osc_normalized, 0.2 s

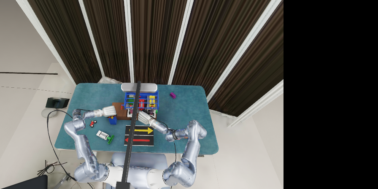R 464 -40 168, 49 -12 -86, 23 97 0, 16, tips -19 100 102, -39 116 131, -34 77 77, -48 82 64, -65 80 58. L 457 250 110, 0 1 -100, 38 -93 -1, 12, tips -6 103 109, 12 111 143, 13 82 72, 32 78 72, 49 80 66. Camera -93 -35 1273, 56 3 -82, 5 -100 0

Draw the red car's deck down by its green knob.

[0.000, 0.000, -0.169, 0.000, 0.000, 0.000, 0.94, 0.000, 0.000, 0.000, 0.000, 0.000, 0.000, 0.000, 0.000, 0.000, 0.000, 0.000, 0.000, 0.000, 0.000, 0.000, 0.000, 0.000, 0.000, 0.000, 0.000, 0.000, 1.00, 0.000, 0.000, 0.000, 0.000, 0.000, 0.000, 0.000, 0.000, 0.000, 0.000, 0.000, 0.000, 0.000, 0.000, 0.000]
